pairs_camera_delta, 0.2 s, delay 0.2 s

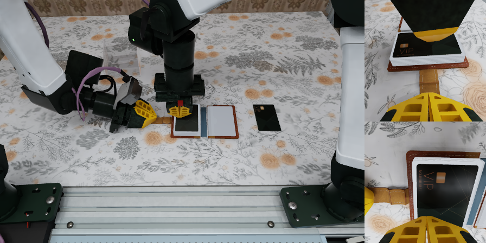R -6 -21 554, 0 67 75, 100 0 0, 0. L -75 -11 585, 94 25 25, -5 80 -60, 0. Camera 457, -2 -63 -77

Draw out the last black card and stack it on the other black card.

R: position x=-3 y=-4 z=+6 rotation rx=+2.6 ry=+2.2 rz=+0.4 | L: position x=-5 y=+10 z=+3 rotation rx=-2.6 ry=-2.5 rz=+0.8
